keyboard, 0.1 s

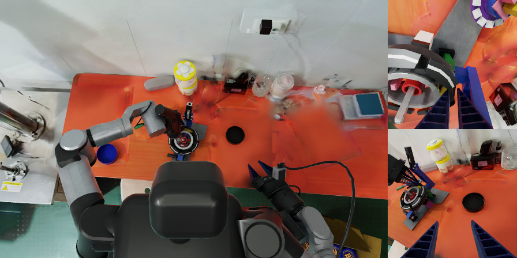R 242 1030 188, -43 39 81, 90 29 33, 50. L -49 1125 378, 31 93 20, -3 -20 98, 13. Camera 1244, 0 95 31, 100 0 0

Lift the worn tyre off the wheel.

L> x3
